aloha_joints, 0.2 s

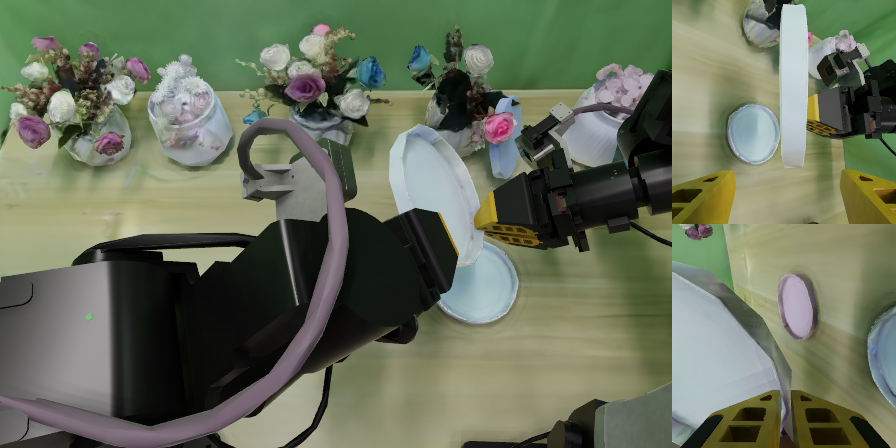R joints -15 96 59 -78 -56 -28, 239 -150 134, -1 87 -50, -1 -50 -87, 4. L joints -73 59 48 -28 -26 -77, 163 -44 223, 64 -53 -56, 1 -72 69, 57. Camera -5 -4 575, 47 3 -88, 3 -100 -1
[-1.273, 1.031, 0.840, -0.494, -0.462, -1.340, 0.61, -0.268, 1.683, 1.031, -1.359, -0.984, -0.490, 0.04]

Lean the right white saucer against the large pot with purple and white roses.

[-1.221, 1.105, 0.837, -0.401, -0.423, -1.301, 0.62, -0.268, 1.683, 1.031, -1.359, -0.984, -0.494, 0.00]
